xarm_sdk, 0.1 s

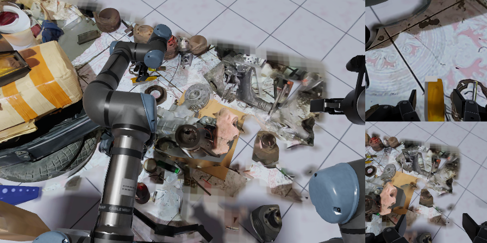R 373 -362 666, 44 -2 -90, 1 -100 3, 87. L 831 263 60, -15 46 -88, 95 31 0, 60. Camera 11 -25 1280, 43 3 -90, 8 -100 1
right.set_servo_cartesian([372.5, -361.5, 666.0, 178.1, -26.2, 1.5])
right.set_gripper_position(844)
left.set_servo_cartesian([831.0, 263.4, 60.0, -180.0, -28.7, 108.0])
left.set_gripper_position(583)

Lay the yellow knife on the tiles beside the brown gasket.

right.set_gripper_position(845)
left.set_servo_cartesian([777.4, 246.9, 130.6, -169.8, -23.7, 106.7])
